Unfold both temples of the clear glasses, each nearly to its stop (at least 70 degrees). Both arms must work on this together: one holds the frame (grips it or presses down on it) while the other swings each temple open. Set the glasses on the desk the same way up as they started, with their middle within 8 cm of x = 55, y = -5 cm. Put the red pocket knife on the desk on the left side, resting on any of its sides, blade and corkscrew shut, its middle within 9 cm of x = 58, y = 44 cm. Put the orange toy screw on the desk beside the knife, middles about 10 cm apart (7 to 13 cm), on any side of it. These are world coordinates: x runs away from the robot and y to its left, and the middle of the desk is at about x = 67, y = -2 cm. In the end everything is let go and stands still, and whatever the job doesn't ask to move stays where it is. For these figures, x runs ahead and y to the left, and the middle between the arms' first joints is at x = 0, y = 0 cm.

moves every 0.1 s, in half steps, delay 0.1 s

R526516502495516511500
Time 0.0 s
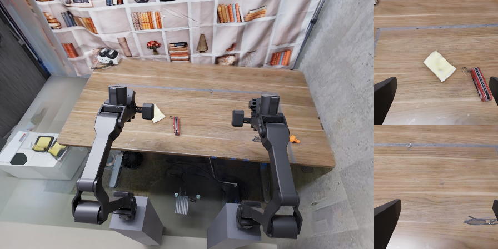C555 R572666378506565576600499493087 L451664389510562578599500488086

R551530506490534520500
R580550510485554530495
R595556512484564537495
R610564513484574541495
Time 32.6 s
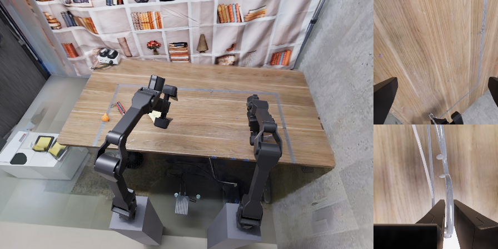C555 R597722387539592496485502401005 L490685401545578544525442578085

R452440516492430516495
R443444520493414519495
R435452523494404517495
R427456524497400514495
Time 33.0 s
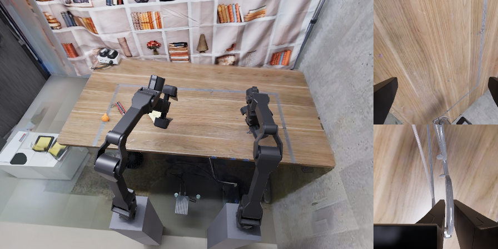C555 R586711391524597508541498409005 L490685401545578544525442578085

R422464525501398512495
R417466527504396509495
R413468530511394505495 L520502497500506500500
R413468530514394503495 L540506491500512500500
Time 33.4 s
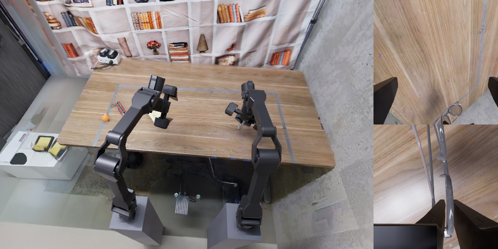C555 R570704396505598521591504458005 L490685401545578544526442577085

R414468528518394500495 L563512487497518501500
R414466528521394499495 L573514488498522499500
R414468528527396496495 L578516493500520500500
R416468529531398496495 L576522496500518500500
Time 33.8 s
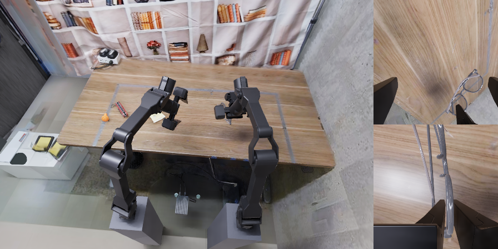C555 R553699402484594531595506531005 L505688398551578536536443573085

R425472524530410493495 L564528506500514500500
R434472520530422495495 L555530510500510500500
R449480517524442497495 L540530518
R460484513520456497495 L530528520
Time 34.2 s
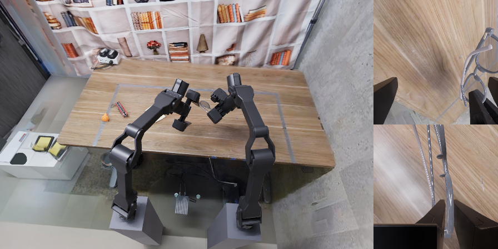C555 R539694406466588535563493577005 L516694400553578532542443570085

R481492506510478498495 L519522516
R495496502503492499495 L514518512
L507508508
L504502502
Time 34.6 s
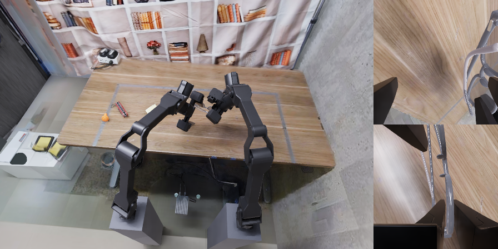C555 R537694407464586535556490582005 L519698402553579532542443570085

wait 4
L499506506
L497510510
L499518511497500501500
L498522513
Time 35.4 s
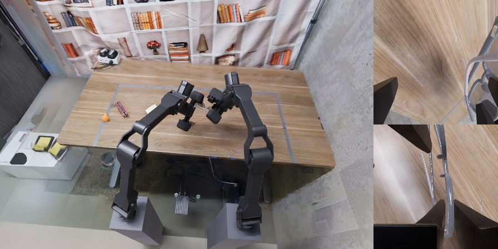C555 R537693407464586535556490582005 L519700404552579532542443571085

L503522508
L504522505
L505524498
L503524495
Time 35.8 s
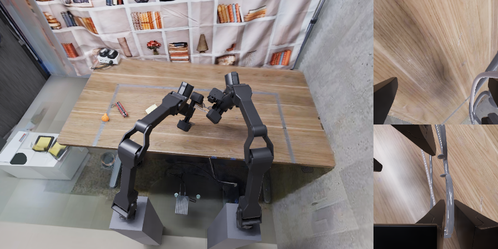C555 R537693407464586535556490582005 L519704405552579532542444571085

L499522484
L495518475498500499500
L493514465500502496500
L490514461
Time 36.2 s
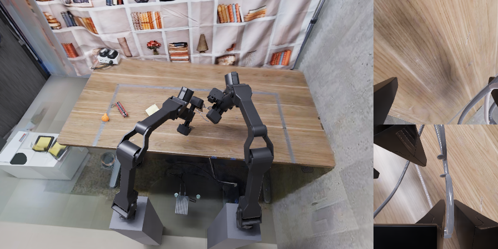C555 R537693407464586535556490582005 L518707400553579531542443571085

L494518454506504492500
L498522447513504488500
L502522443515506488500
L505518442516506486500
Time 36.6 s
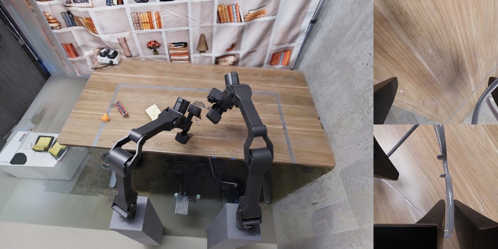C555 R537693407464586535556490582005 L517711390559572535539436566085

L513514444512506490500
L520514443508504493500
L524510445505502496500
L525508447504502497500
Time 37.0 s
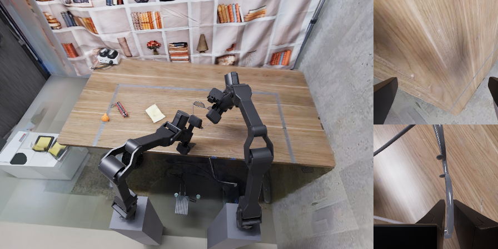C555 R537693407464586535556490582005 L521713379565566538537429560085

L521506459
L514506469501502498500
L505502485
L503502495
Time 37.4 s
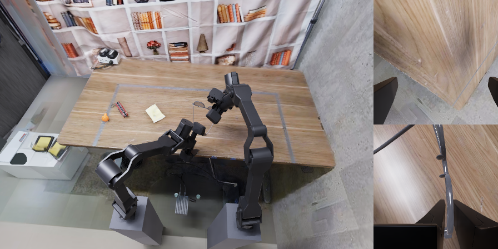C555 R537693407464586535556490582005 L524714372566565538537428558085

L492498516499498502500
L483494534496498503500
L476488551495498504500
R496500498 L471486561493496505500
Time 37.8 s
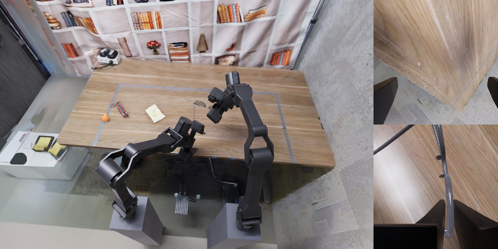C555 R539693408465586538557487581005 L521714377564568536539431561084

R495500497 L468480562486494511500
R492502494 L470476559481494515500
R487504491 L465474543482492518500
R487506491 L462478526483494516500
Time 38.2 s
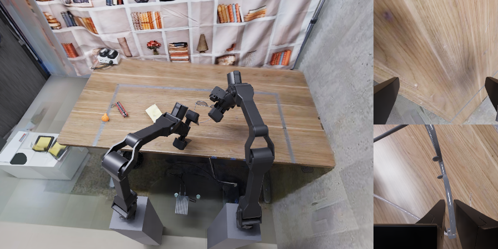C555 R541693408467586538558486580005 L512711388554579531541444572082

R483504494 L461482511484496514500
R489504495 L458484508486496513500
R492502498 L467490503487498512500
L472494502491498509500
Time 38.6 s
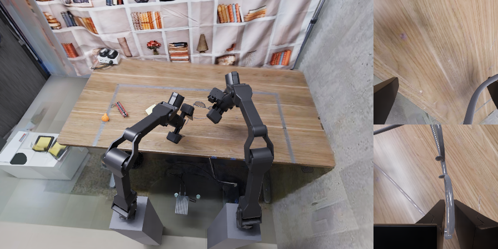C555 R537693407464586535556490582005 L505708390546586524543455578084

L486498502495498504500
L495500502
R504502502 L500486496
L502470487
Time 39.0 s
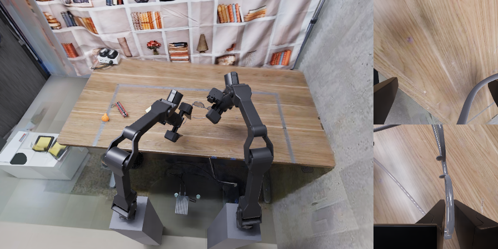C555 R537693407464586535556490582005 L503707390544587522544457579084

L505452482
L506442479
L506452480
L503464486
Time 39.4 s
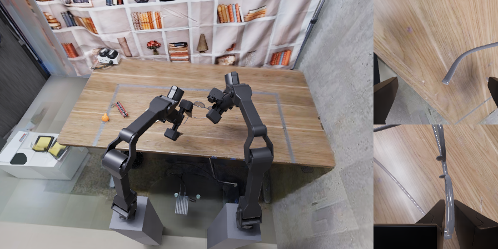C555 R537693407464586535556490582005 L504696387544587523544457579084

L501482494
L501494498
hold
hold
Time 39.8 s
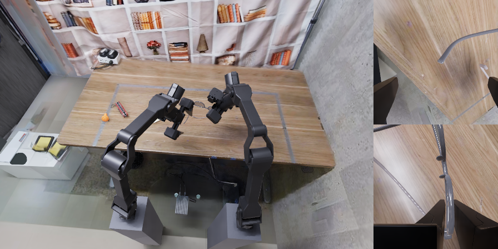C555 R537693407464586535556490582005 L505694386544587523544457579084

R500520509496510503495 L479494501500496500500
R501536521494520504495 L460488500500492500500
R502562532487530504495 L437482500500484500500
R501572538484536505495 L428478501500482500500
R501580546486542506495 L417474500500478500500
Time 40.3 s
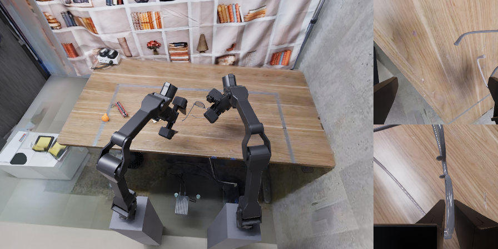C555 R537704412468588535570497571005 L494691386542587527537457583084

R501584546485544508495 L408474500500476500500
R501584541488538505495 L415474499500476500500
R500580536489530503495 L426478500500478500500
R502572526495518502495 L447482498500484500500
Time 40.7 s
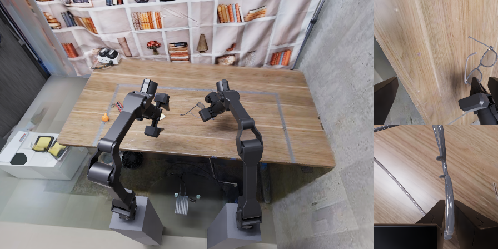C555 R538721420475590535587505550005 L477685387537587533523457587084

R500564518497508501495 L458488499500488500500
R499546506 L480494499
R499530502 L493498501
R500518500
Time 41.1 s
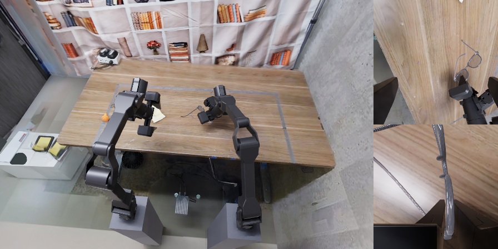C555 R538730422476591535588505546005 L472684387535587535518457588084

R500512500
R501506498
R501504498
hold
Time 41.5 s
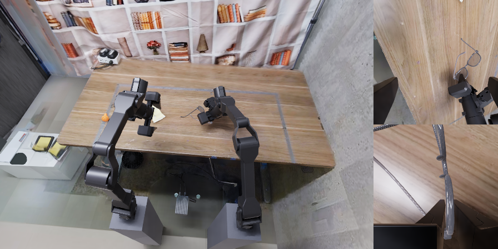C555 R537731423476591535588505546005 L472684387535587535518457588084

hold
R501504498
R501502498499500502523
R501502498497500501523
R505492494497500501520
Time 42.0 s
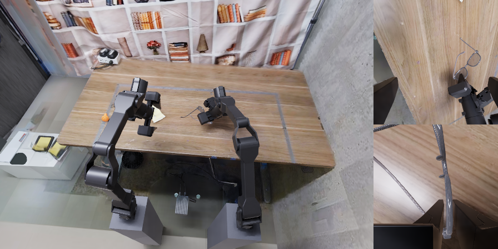C555 R538732422476591534588506546029 L472684387535587535518457588084

R508478488
R509460482
R513448480
R515434474
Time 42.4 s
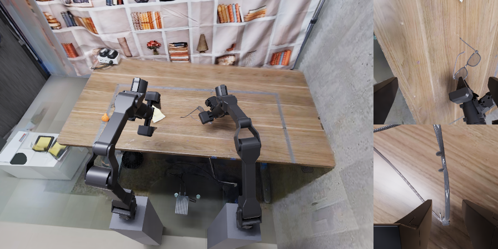C555 R539725420476591534588507546028 L472684387535587535518457588084

R519420472
R519418472
R518420473
R511438479
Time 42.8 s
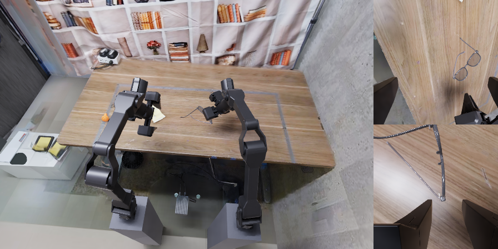C555 R543709415476591534588507546028 L472684387535587535518457588084

R508452484
R505476491
R501492498
hold
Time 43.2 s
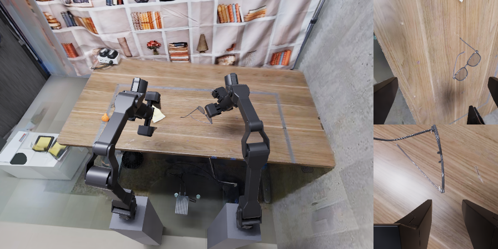C555 R544703413475591534588507546028 L472684387535587535518457588084

hold
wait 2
R498512504501502498500
R493526510
R491542513500502496500
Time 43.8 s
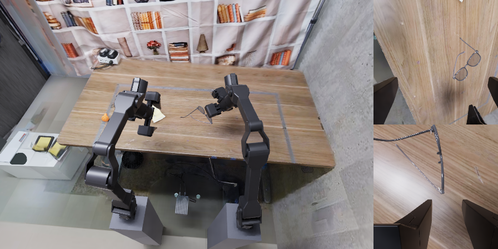C555 R544705414476591534589506546028 L472684387535587535518457588084

R489548517499502493500
R487556520500502491500
R486564524500502491500
R486564524501502494500
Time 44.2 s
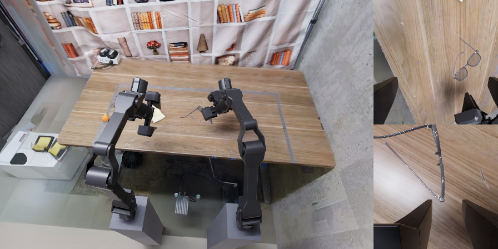C555 R541716417481592535589501545028 L472684387535587535518457588084

R486560522501502494500
R491548518
R490540515
R495530511
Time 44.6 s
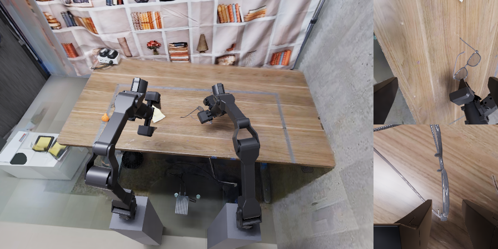C555 R539726421484592535589498545028 L472684387535587535518457588084

R495522511
R496518507
R499514506
R498508504501500498472
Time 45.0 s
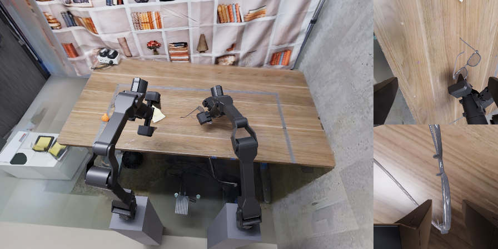C555 R538730422484592535589498545028 L472684387535587535518457588084

R499502502501500498472
R500502500500500500487
R501502498500500500495
R501500498500500500495
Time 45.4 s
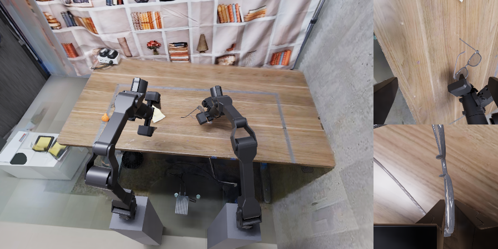C555 R538731423484592536589498545005 L472684387535587535518457588084

R503502499498502499495
hold
hold
hold
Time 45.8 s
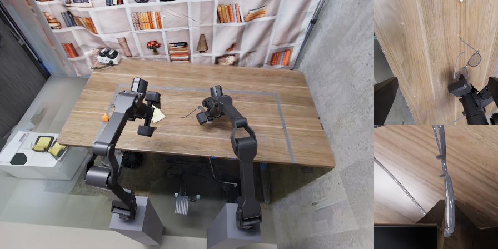C555 R538731423484592535589498545005 L472684387535587535518457588084

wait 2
R501486498 L522500500504506500500
R501474494 L543500499509512500500
R499456488500496500495 L565502500513520496500
R497440487502494501495 L576502501516524495500
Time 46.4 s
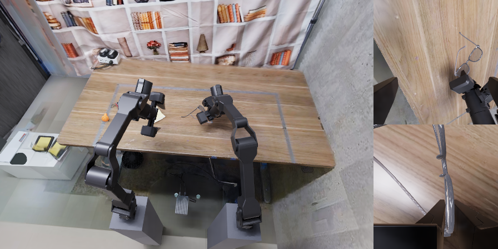C555 R538727422485592535589498545005 L479684386538585537524452585084

R498426474507480499495 L587502502519526494500
R497414462512466499495 L595500499522526493500
R497412453514456498495 L593506503520524492500
R499410450517452497495 L588508504517522493500
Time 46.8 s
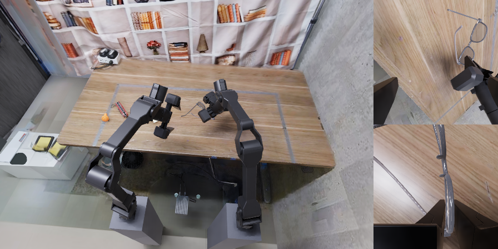C555 R538710415478590537579495561005 L498685386550577540535440572084

R499424454515456497495 L571518511512516495500
R498430461515462497495 L557524516509510496500
R498448470513472497495 L539534524505504498500
R498460477510478498495 L528540528
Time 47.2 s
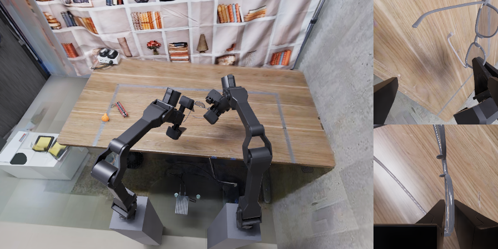C555 R537696408469586539560486579005 L510690389556573540539434564084

R499480488504488500495 L519540528
R502494496 L517536524
L513526518
L511518514
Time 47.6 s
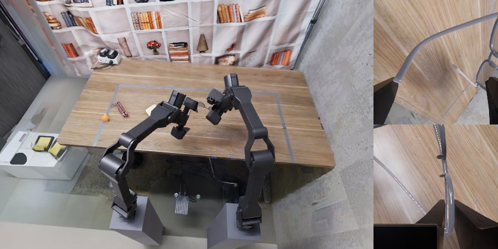C555 R538693407467586539555484582005 L513697394555573541539435564084

L507510508
L503502504
hold
hold
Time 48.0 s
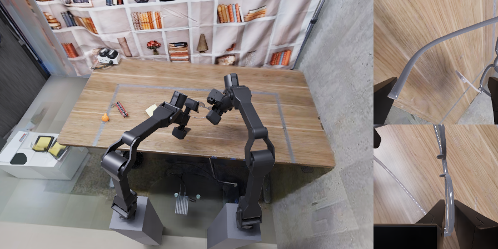C555 R537693407466586539555484582005 L514698395555573541539434564084

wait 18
L501508503
L504518506498502499500
L507528508
L506534510498502499500
L509534509496502498500
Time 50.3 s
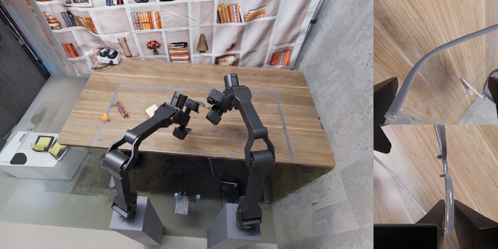C555 R537693407466586539555484582005 L514703396556573540539435565084

L509536509
L510530494499504497500
L514526478500506496500
L515522463504506493500
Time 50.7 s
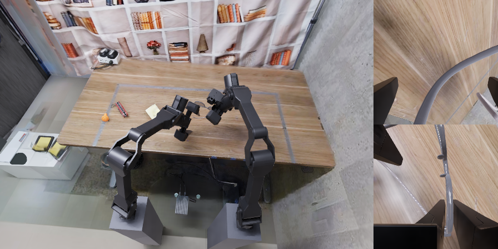C555 R538693407466586539555484582005 L516709395558572538540435565084

L512520454507506490500
L511520447513508488500
L510520445515508488500
L513518448514506489500
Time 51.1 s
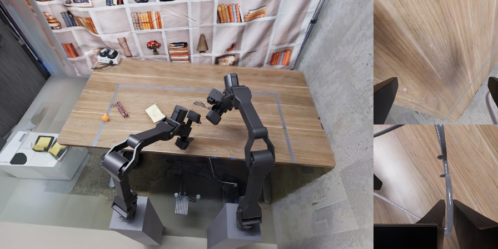C555 R537693407466586539555484582005 L518713386565565540537427557084

L518514451512504490500
L526508462505502494500
L531504471
L527500482
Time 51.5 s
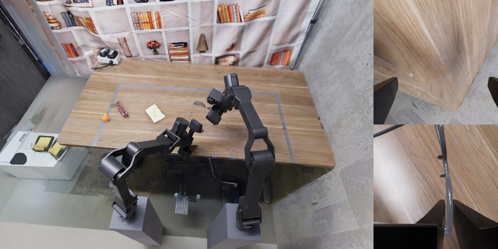C555 R537693407466586539555484582005 L523715378569559542535423553084

L521500486497500501500
L510500494
L504500497
L490496502
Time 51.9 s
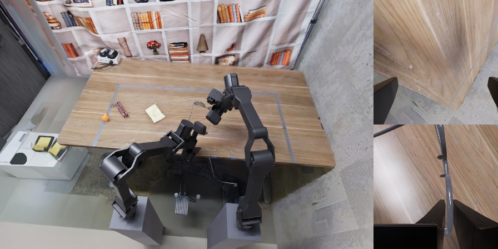C555 R538693407466586539555484582005 L526715376568560542535423554084

L478492507502498501500
L468482502500498504500
L462470494500498504500
L464458486498496504500
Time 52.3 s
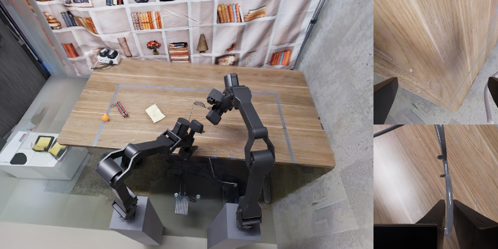C555 R538693407466586539555484582005 L520711377566561543536424554084

L467452481497496505500
L475460483497496505500
L481470488
L490486493
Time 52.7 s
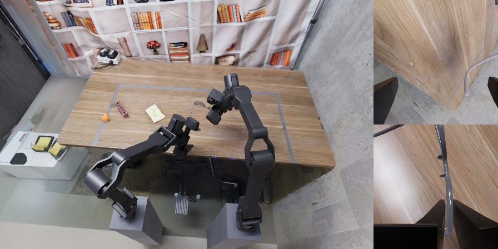C555 R538693407466586539555484582005 L515703374564564544536425556084

L497494496
hold
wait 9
R502518510496510503496 L479494501500496500500
R501538521490520506496 L460488500500492500500
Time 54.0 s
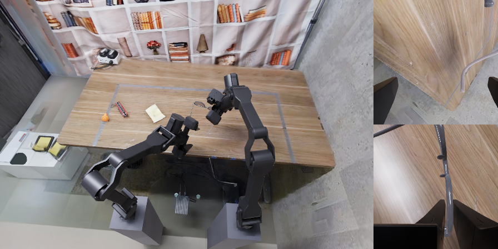C555 R538694407467586539557485581005 L514702373563563544536425556084

R501558534484530510496 L438480502500486500500
R500566540481534511496 L428476501500482500500
R501576546478540511496 L414474501500478500500
R502582548478542513496 L409472503500476500500
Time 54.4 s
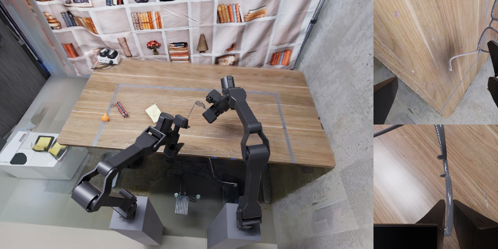C555 R538708414470589535575499566005 L500697374558563551529425560084

R502580544481536511496 L414476501500478500500
R502578537487530507496 L426476500500480500500
R501566525494516504496 L445484499500484500500
R500560518496508503496 L460486500500488500500
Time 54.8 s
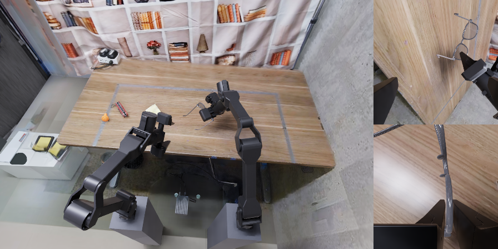C555 R538724421473591532587509548005 L484693374550564559520425564084

R500542509 L479492501500494500500
R501526503 L493496501
R502514501
R499508502
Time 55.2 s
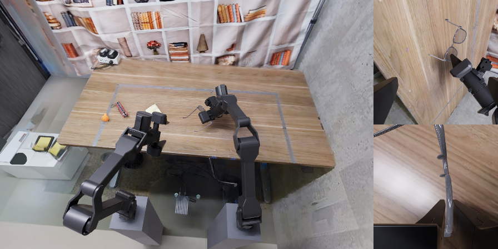C555 R538730422473591532588510547005 L482692374548564560518426565084

R497504501
hold
hold
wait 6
R503500499501500498524
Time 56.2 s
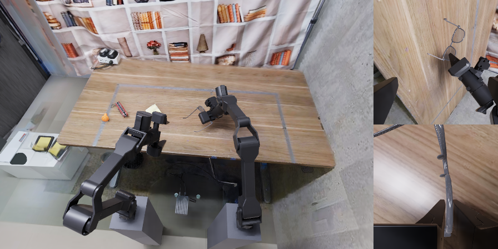C555 R538731422473591532588510547005 L482692375548564560518425564084

R500502500501498498524
R503490495498498499520
R506476492
R510460485
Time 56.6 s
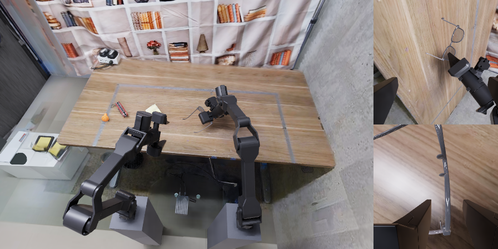C555 R538729421473591531587510548027 L482692375548564560518425564084

R515446483
R517432475
R522420475
R520416474
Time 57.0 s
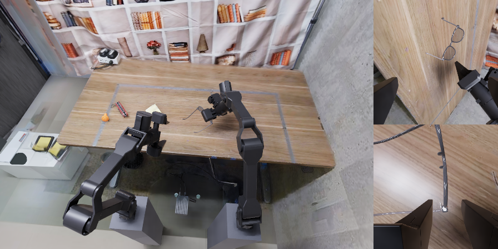C555 R542716417473591531587510548027 L482692375548564560518425564084

R519418476
R514438480
R512452486
R508476493
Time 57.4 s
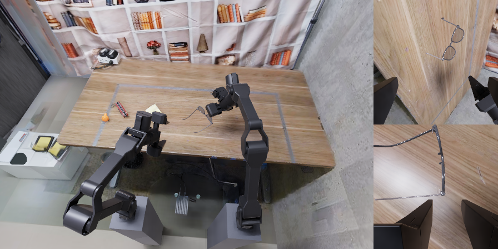C555 R545703414473591531587510548027 L482692375548564560518425564084

R503492499
hold
hold
hold
